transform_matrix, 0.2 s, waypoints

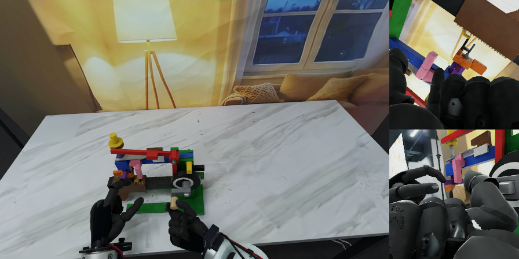R 351 52 159, 86 24 46, 1 -90 44, 15, tips 22 -131 198, 27 -142 195, -1 -111 118, 8 -116 107, 22 -114 97. L 384 167 165, 63 -77 2, 74 61 28, 45, tips -23 128 201, -11 173 196, -10 125 107, -2 127 93, 8 125 80. Camera 77 -4 704, 72 -1 -70, -4 -100 -2
right matrix: -0.515 0.011 0.857 0.351 0.372 -0.898 0.235 0.052 0.772 0.440 0.458 0.159; gripper: 0.015; thumb: 0.022 -0.131 0.198; index: 0.027 -0.142 0.195; middle: -0.001 -0.111 0.118; ring: 0.008 -0.116 0.107; little: 0.022 -0.114 0.097
left matrix: 0.230 0.740 0.632 0.384 0.168 0.610 -0.775 0.167 -0.959 0.285 0.016 0.165; gripper: 0.045; thumb: -0.023 0.128 0.201; index: -0.011 0.173 0.196; middle: -0.010 0.125 0.107; ring: -0.002 0.127 0.093; little: 0.008 0.125 0.080

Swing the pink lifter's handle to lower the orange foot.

right matrix: -0.516 0.011 0.857 0.351 0.371 -0.899 0.234 0.052 0.772 0.439 0.459 0.159; gripper: 0.000; thumb: 0.021 -0.131 0.199; index: 0.027 -0.143 0.195
left matrix: 0.228 0.739 0.634 0.378 0.167 0.611 -0.773 0.172 -0.959 0.283 0.016 0.164; gripper: 0.044; thumb: -0.023 0.128 0.202; index: -0.011 0.174 0.196
